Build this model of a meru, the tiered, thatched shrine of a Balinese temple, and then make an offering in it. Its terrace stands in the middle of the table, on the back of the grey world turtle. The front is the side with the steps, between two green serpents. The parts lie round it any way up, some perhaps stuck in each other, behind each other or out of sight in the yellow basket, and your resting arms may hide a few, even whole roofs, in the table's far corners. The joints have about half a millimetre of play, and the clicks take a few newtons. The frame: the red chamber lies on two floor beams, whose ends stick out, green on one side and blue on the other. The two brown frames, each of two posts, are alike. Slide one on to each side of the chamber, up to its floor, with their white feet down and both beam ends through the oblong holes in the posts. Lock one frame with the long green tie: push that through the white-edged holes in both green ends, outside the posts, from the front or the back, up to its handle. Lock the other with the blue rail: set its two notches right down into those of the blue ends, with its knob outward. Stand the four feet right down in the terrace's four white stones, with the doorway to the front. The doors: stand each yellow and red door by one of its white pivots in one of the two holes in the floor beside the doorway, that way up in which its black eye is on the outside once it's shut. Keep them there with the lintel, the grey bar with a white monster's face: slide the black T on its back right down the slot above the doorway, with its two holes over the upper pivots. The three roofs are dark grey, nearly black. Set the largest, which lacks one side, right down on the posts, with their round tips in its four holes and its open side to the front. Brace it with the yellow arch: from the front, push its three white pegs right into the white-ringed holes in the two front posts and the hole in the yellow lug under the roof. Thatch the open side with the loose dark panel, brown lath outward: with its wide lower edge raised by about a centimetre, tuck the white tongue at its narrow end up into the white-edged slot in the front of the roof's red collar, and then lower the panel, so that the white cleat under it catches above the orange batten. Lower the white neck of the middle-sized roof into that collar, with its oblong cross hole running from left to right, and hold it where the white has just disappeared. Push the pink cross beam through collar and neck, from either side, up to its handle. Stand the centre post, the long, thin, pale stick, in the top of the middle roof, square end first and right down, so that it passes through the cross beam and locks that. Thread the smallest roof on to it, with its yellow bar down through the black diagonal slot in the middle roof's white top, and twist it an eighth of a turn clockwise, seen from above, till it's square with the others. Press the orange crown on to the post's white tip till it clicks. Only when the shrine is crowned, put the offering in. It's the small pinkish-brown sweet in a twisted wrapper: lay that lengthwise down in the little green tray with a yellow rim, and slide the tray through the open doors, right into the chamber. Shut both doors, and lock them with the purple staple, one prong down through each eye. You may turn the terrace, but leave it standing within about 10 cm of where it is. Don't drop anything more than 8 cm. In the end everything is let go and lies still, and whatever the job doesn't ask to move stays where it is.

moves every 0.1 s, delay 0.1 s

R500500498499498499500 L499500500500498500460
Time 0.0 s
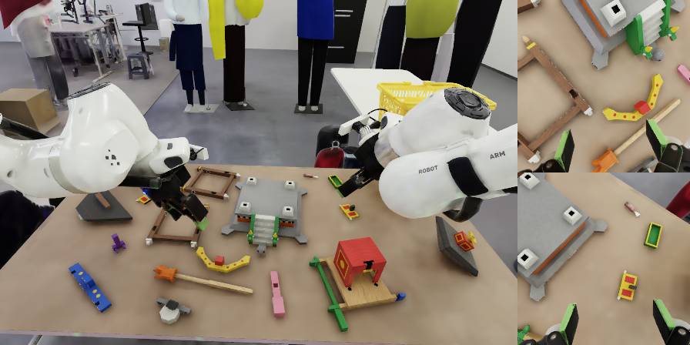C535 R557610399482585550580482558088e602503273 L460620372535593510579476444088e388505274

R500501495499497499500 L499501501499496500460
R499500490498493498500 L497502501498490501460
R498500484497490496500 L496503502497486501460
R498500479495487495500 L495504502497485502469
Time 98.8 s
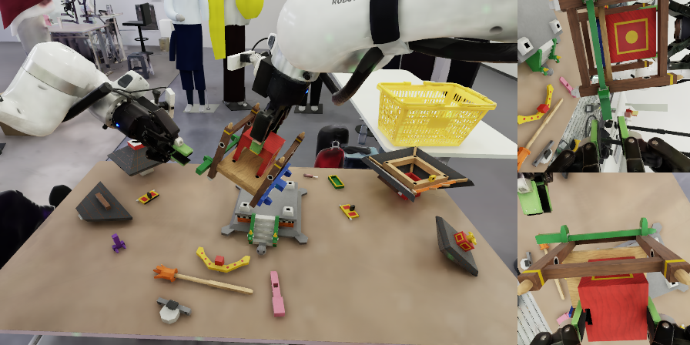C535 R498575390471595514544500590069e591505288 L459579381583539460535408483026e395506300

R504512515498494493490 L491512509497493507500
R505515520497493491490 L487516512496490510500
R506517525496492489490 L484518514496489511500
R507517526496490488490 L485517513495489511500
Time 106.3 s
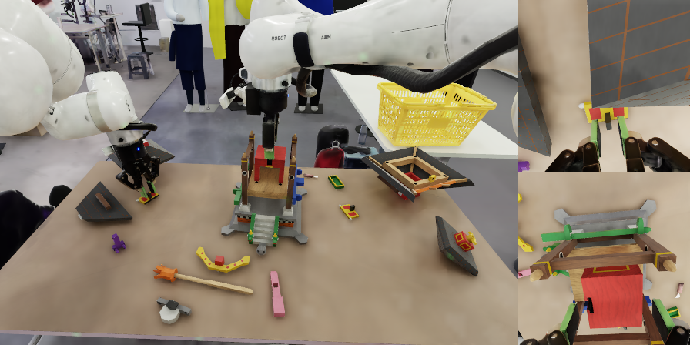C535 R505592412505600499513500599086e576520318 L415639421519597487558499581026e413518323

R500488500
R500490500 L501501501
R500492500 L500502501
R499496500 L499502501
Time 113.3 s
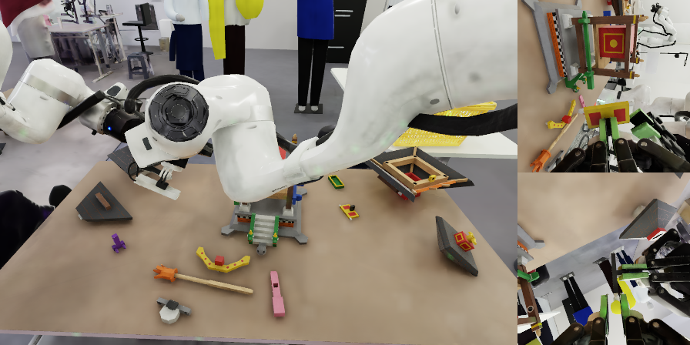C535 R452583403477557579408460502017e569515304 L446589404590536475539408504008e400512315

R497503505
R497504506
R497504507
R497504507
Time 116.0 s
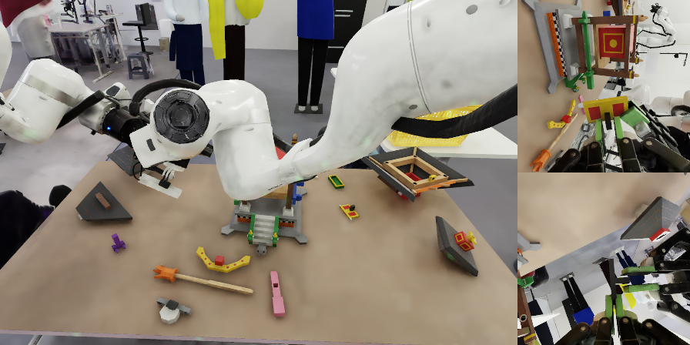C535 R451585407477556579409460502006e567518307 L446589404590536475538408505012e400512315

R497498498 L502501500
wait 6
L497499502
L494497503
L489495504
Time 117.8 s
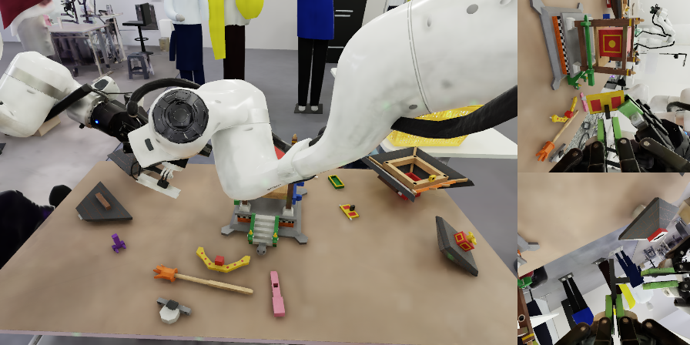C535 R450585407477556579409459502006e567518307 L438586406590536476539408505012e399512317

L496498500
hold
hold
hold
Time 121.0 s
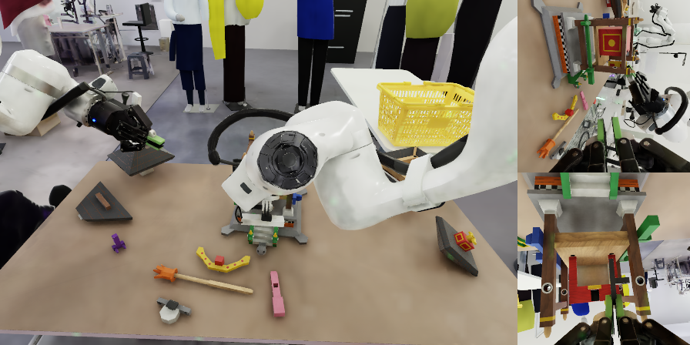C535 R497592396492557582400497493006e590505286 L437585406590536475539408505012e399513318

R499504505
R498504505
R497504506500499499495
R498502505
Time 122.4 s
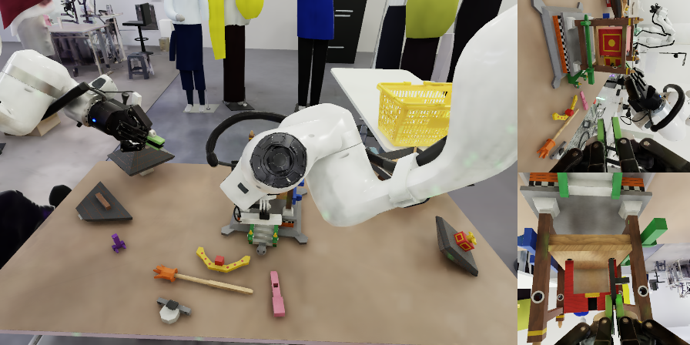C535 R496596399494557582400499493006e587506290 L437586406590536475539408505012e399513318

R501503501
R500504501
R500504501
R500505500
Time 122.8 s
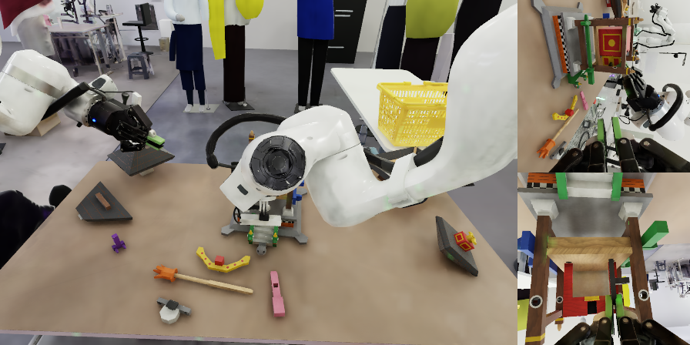C535 R496597400494557582400499493006e587506291 L437586406590536475539408505012e399513318

R500504500
R501504500
hold
hold
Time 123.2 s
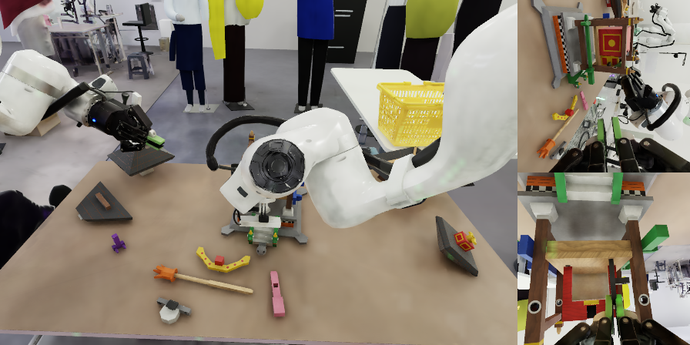C535 R496598400494557582400499493006e586506291 L437586406590536475539408505012e399513318

hold
hold
R500501500500500500514
R500501500500500500509
R500501500500500500508
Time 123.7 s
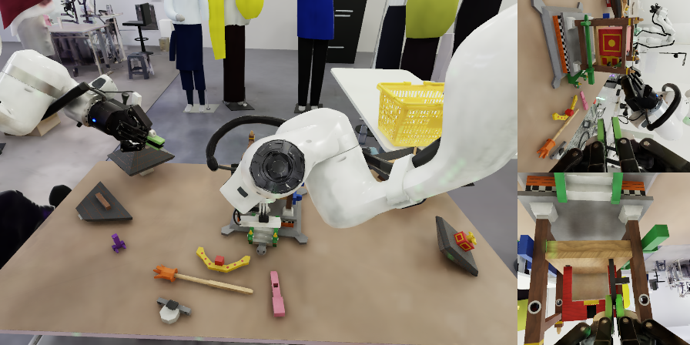C535 R496598400494557582400499493009e586506291 L437586406590536475539408505012e399513318

R500500500500500500505
R499498500
hold
hold
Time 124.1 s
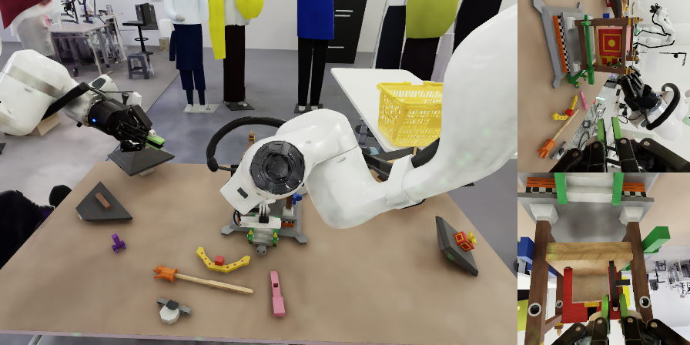C535 R496598399493557582400499493014e587506290 L437586406590536475539408505012e399513318

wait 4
R501498497
R501496495
R501491488
R502488482
R502489483
R503493488
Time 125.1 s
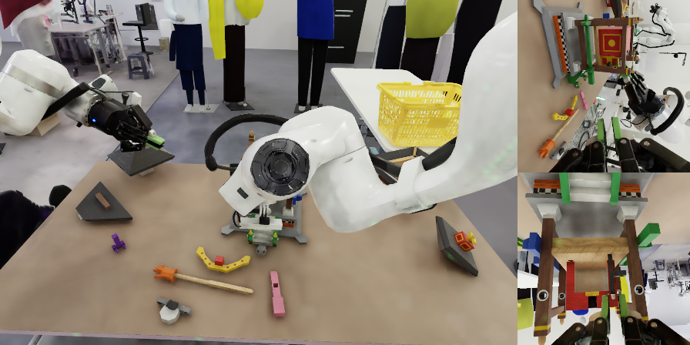C535 R496593394493556582400499492014e589505287 L437586406590536475539408505012e399513318

R501499496
hold
hold
hold
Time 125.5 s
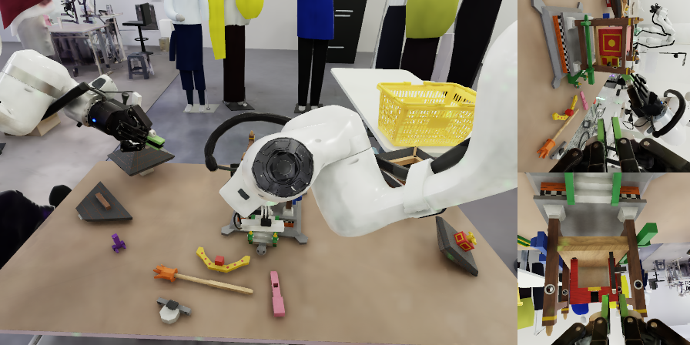C535 R497593393493557582400499493014e590504285 L437586406590536475539408505012e399513318

R503500496499502500510
R507499493498504501510
R515499486495507503507
R522500482494509505500
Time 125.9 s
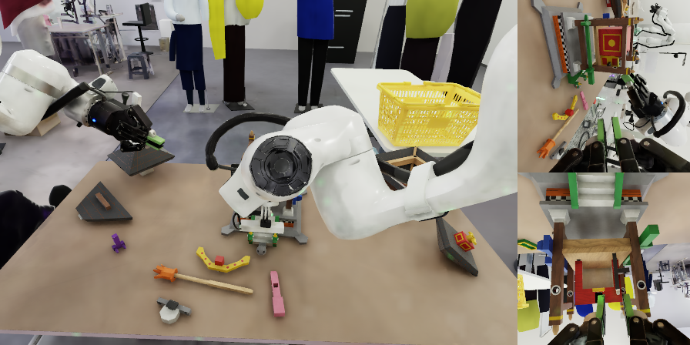C535 R499593390497559580400497499024e592504282 L437586406590536475539408505012e399513318

R529504482492512505500
R532507483492513506500
R520505490494508504500
R521506493495508503500
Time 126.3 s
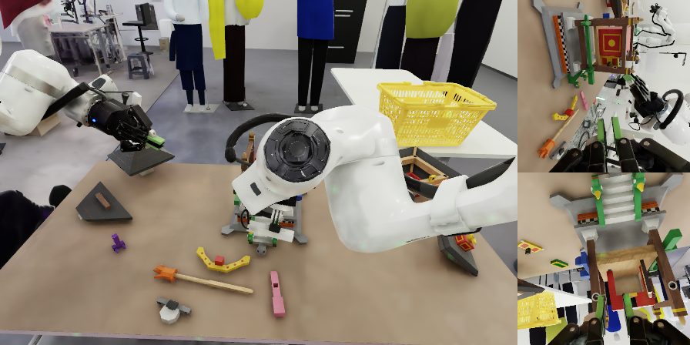C535 R511595384505567574402490515024e597503276 L437586406590536475539408505012e399513318

R526511494493512505500
R522509495494509503500
R521507497495507503500
R526511498494511504500
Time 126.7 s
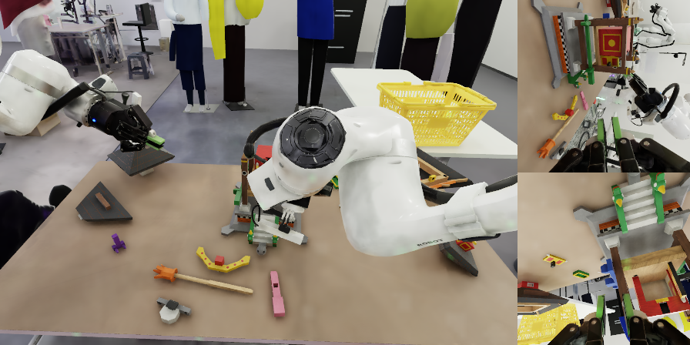C535 R520599382511573567405487530024e600503274 L437586406590536475539408505012e399513318

R534515501493513505500
R532513501493513505500
R520508502495508503500
R519508504496507502500
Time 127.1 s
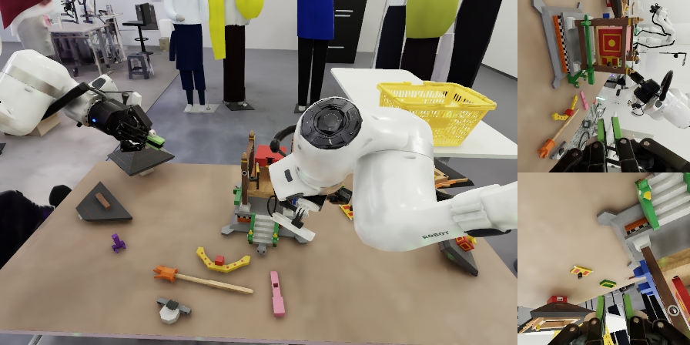C535 R533604382517580557413486547024e602503273 L437586406590536475539408505012e399513318

R525512505495511503500
R523511506495509503500
R520510507496508503500
R524512508495511504500
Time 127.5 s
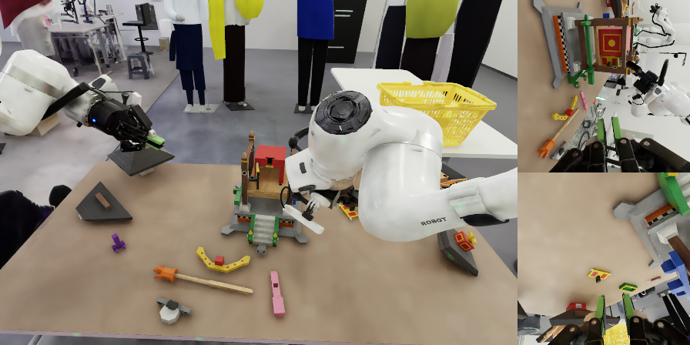C535 R541608384521584549420486559024e602503274 L437586406590536475539408505012e399513318

R522510508496508503500
R518509511496507503500
R522511511496510503500
R524511514496510502500
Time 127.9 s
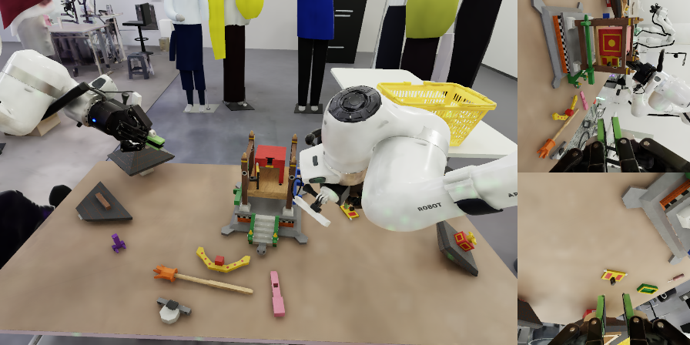C535 R552613387524588540431487571024e602503277 L437586406590536475539408505012e399513318

R520510516496509503500
R520511516495510503500
R520510517496508502500
R516511520496508503500
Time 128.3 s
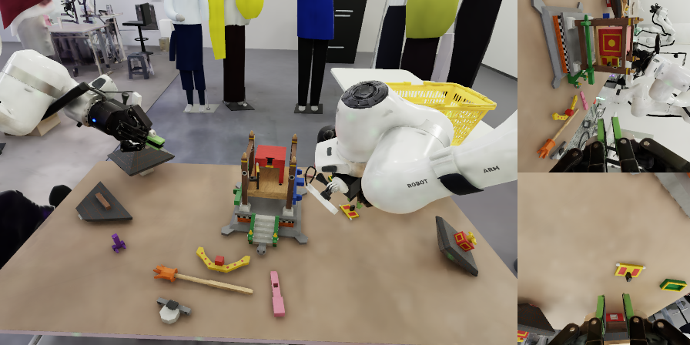C535 R562617394526591531441490580024e600503283 L437586406590536475539408505012e399513318

R514513521495511504500
R517512522495510503500
R508514522495508503500
R502513518495509503500
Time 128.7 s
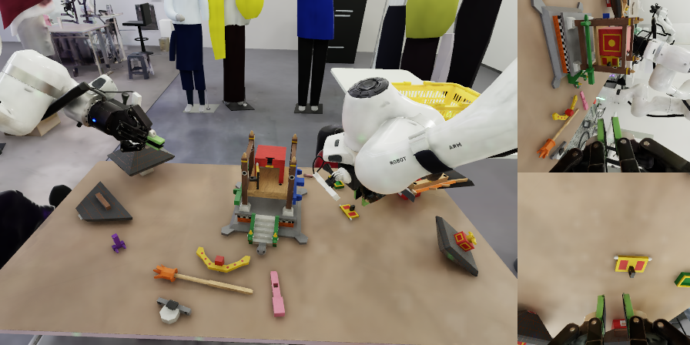C535 R567623401525594521454492588024e596505293 L437586406590536475539408505012e399513318

R504514520495509503500
R502509514497505501500
R498506508498503501500
R497505506498504502500
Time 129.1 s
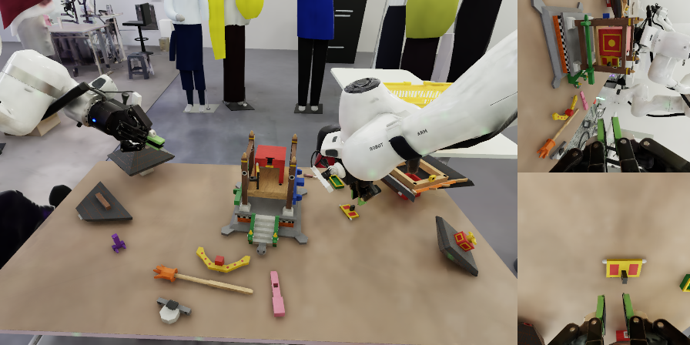C535 R568627406524596514462496592024e592507301 L437586406590536475539408505012e399513318

R497509509497505502500
R499508509497504501500
R499505508498503501500
R499502505
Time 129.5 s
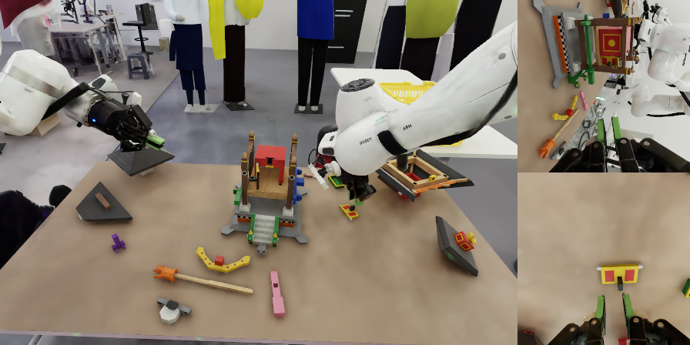C535 R566630409523597509468499595024e590509305 L437586406590536475539408505012e399513318

R499504504499502501500
R498506505499503501500
R497506506499503501500
R499504505
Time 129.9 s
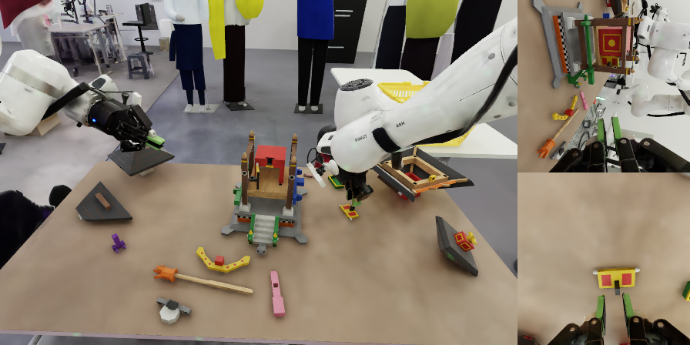C535 R565632410522597507471500596024e589510307 L437586406590536475539408505012e399513318

R500500502
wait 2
R502505502
R503510502
R502509502
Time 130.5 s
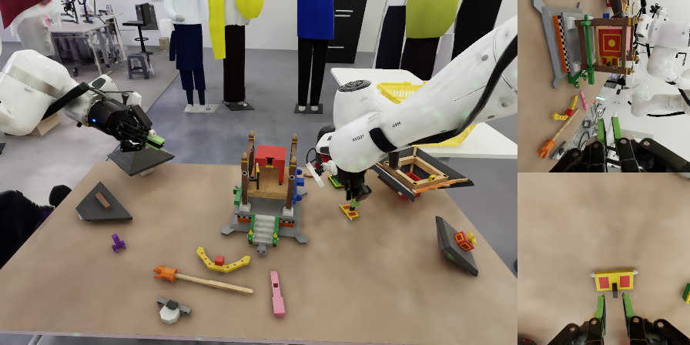C535 R566633410522597506471500596024e589511308 L437586406590536475539408505012e399513318

R502508503
R502506503
R503509503
R503509502
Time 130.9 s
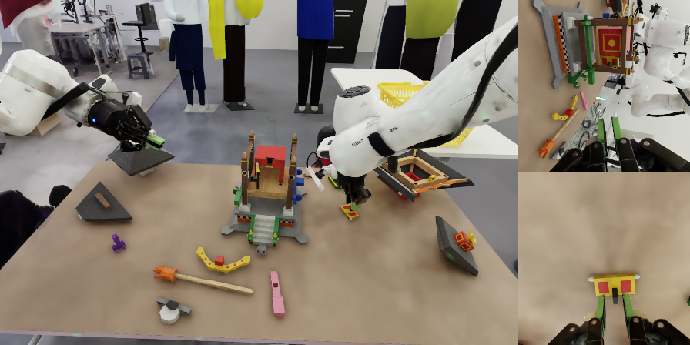C535 R566637411522597506471500596024e588512310 L437586406590536475539408505012e399513318

R503508502
R502505502
R501505503
R502505503
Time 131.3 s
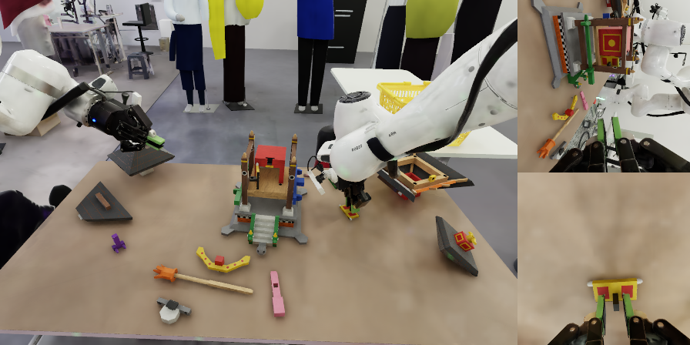C535 R567639411521597506471500596024e588512311 L437586406590536475539408505012e399513318

R502504502
R501502502
R500500502500500499476
R500500502500500499476
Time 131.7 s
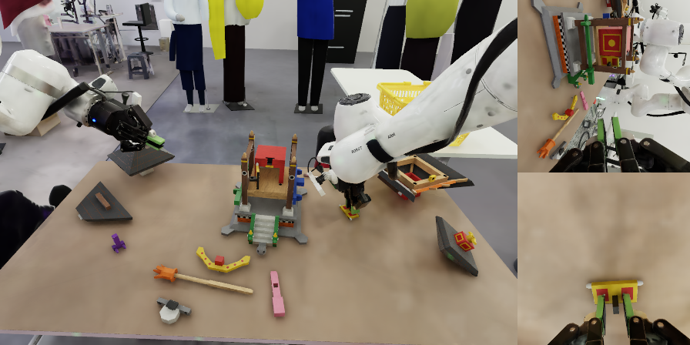C535 R567640411522597506471500596020e588513312 L437586406590536475539408505012e399513318

R500500501500500499480
R501501501501500500490
R501501501500500500493
R501501501500500500493
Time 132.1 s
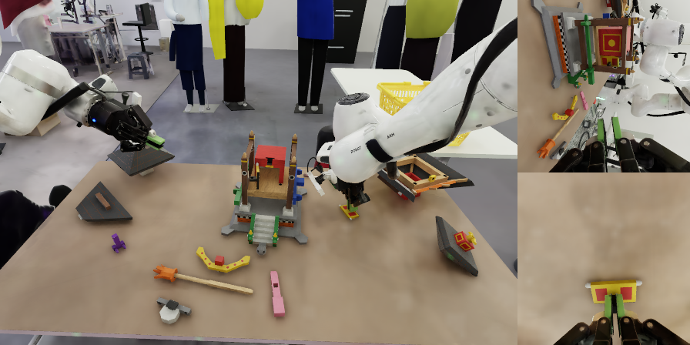C535 R567640411522597506471500596007e588513312 L437586406590536475539408505012e399513317

R501501500500500500493
R501501500
R500501500
R500501500
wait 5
R500498500 L504498501501500502505
R500495500 L509495502502499503505
R500489500 L520488503503497508500
R500484500 L527483503504496511500
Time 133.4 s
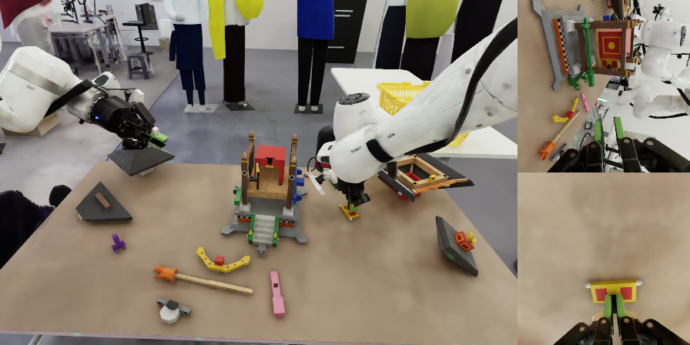C535 R567639411522597506471500596007e588512311 L441583408588541478543410503018e399511314

R499485499 L522486501504497508500
R498485498499502501493 L520487500503497507500
R497484498498504502493 L520488501503496509500
R498480498497504502493 L528481501505496511500
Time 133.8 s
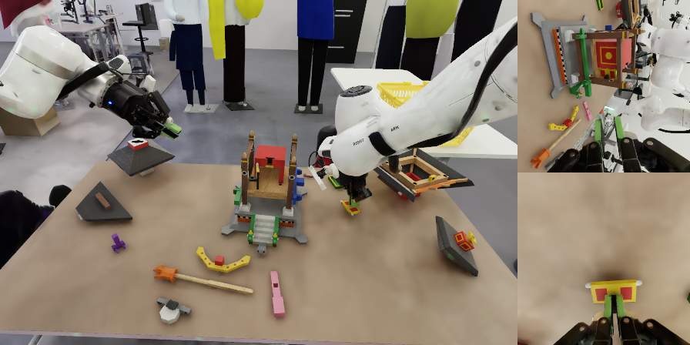C535 R567634411521598505474501597007e589511310 L451577409583553484554416501018e398508305

R497480496496506503493 L528479499505495510500
R496481495495509505493 L524484500505494509500
R496482496495508505493 L523483499505495508500
R496481495495508505493 L524482497504495508500
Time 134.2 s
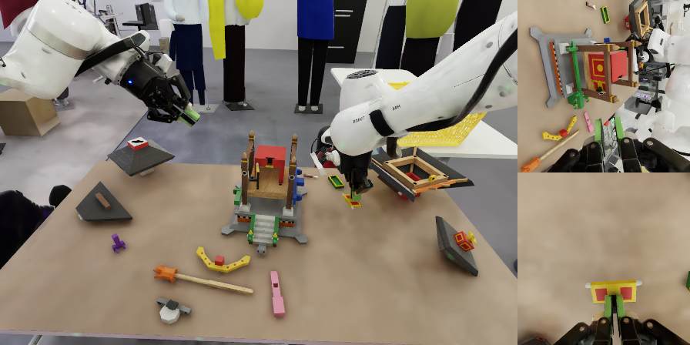C535 R567627410516599497484505599007e590511309 L462568409576564494564424499018e396505296

R495482494494509505493 L523483497504494509500
R495482495495508504493 L522484497505495508500
R495479496494509505493 L525481495506494509500
R494477494493512507493 L527480496507492510500
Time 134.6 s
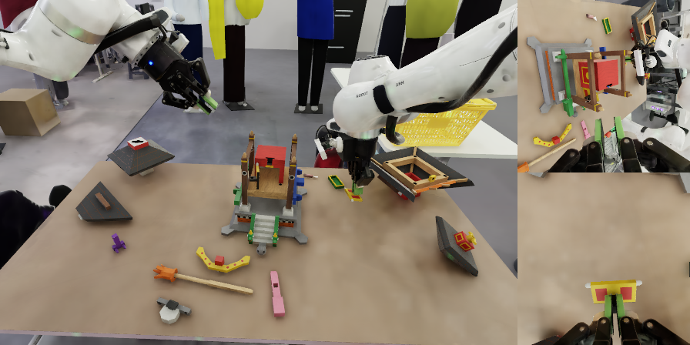C535 R566621408509599488497512599007e591511309 L471561408569573504573431500018e395504290

R495472494492513508493 L536474493509491511500
R495473494492513508493 L536475492509491510500
R493475493492513507493 L529481494509492508500
R494476494493512507493 L529482494509492507500
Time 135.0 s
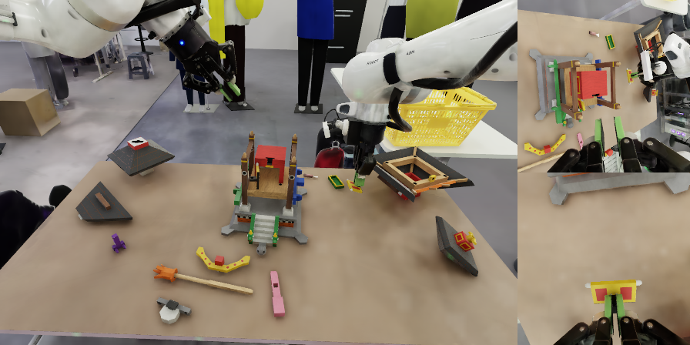C535 R564612406495597477515524596007e593511309 L487551405556580521582442501018e395504285

R496482496495508505493 L520488495506494505500
R495485496496507505493 L521489494507495505500
R494484496495508505493 L524488494508494505500
R495482496495507505493 L529486492509493505500
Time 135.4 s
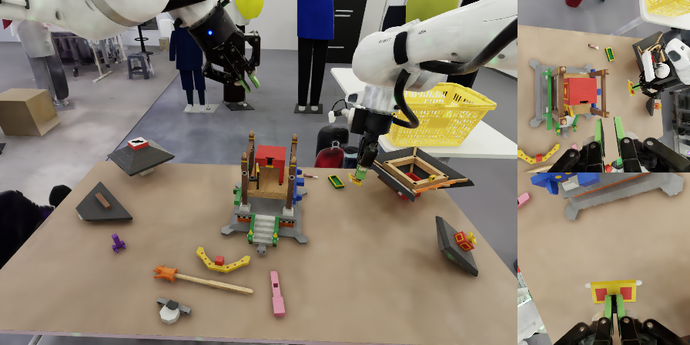C535 R563606405485595472525531592007e594511310 L497546402548581534585448502018e397504283

R497481496495507505493 L529489491509494504500
R494482496495508505493 L527490493510494503500
R495480496494509505493 L533491490511494503500
R497486497496505503493 L519494494507496502500
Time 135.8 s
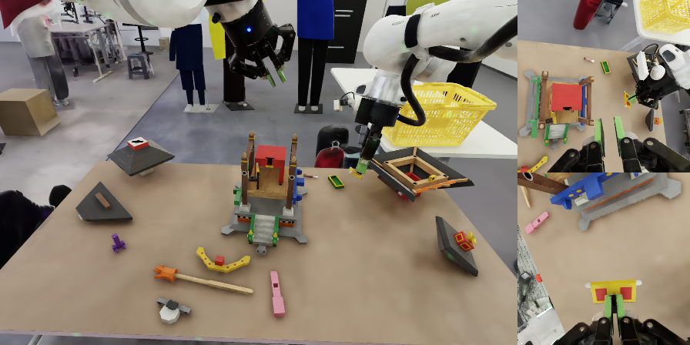C535 R562600404475591467534540585007e595511310 L510541398541577548588452502018e401504282

R496487496497505504493 L518496496507496502500
R494485495496507505493 L523496494509496502500
R496479494495509506493 L536495487512495502500
R496478495495509505493 L534498489512495501500
